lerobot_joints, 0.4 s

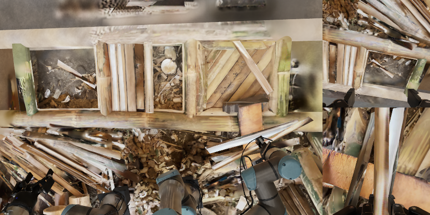R joints 13 -85 117 -118 -88 -5, 241 -618 278, 2 8 -100, 95 32 5, 25. L joints 72 -127 111 -102 -82 -15, 372 272 596, 48 0 -88, 0 100 0, 87. Camera 586 -403 1446, -7 17 -98, -21 -97 -15
{"right_j1.pos": 13.0, "right_j2.pos": -84.6, "right_j3.pos": 116.6, "right_j4.pos": -117.8, "right_j5.pos": -87.7, "right_j6.pos": -5.5, "right_grip.pos": 29, "left_j1.pos": 71.9, "left_j2.pos": -126.7, "left_j3.pos": 111.0, "left_j4.pos": -102.2, "left_j5.pos": -81.6, "left_j6.pos": -15.4, "left_grip.pos": 99}

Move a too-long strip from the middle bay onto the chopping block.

{"right_j1.pos": -3.9, "right_j2.pos": -92.1, "right_j3.pos": 124.6, "right_j4.pos": -117.7, "right_j5.pos": -87.1, "right_j6.pos": -10.4, "right_grip.pos": 0, "left_j1.pos": 71.9, "left_j2.pos": -126.7, "left_j3.pos": 111.0, "left_j4.pos": -102.2, "left_j5.pos": -81.6, "left_j6.pos": -15.4, "left_grip.pos": 100}
